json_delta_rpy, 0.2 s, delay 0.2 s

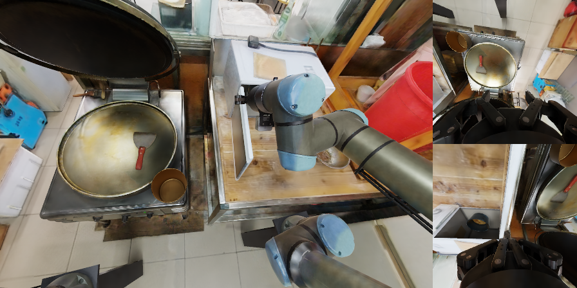R 464 -244 324, 66 -6 -75, 8 100 0, 0. L 380 457 419, 47 -2 -88, 1 100 -2, 88. Camera 76 6 763, 46 -21 -87, -22 -97 11

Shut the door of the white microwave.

{"right": {"position": {"x": 1.1, "y": 7.5, "z": -4.5}, "rotation": {"roll": 0.0, "pitch": 0.0, "yaw": -1.0}}}
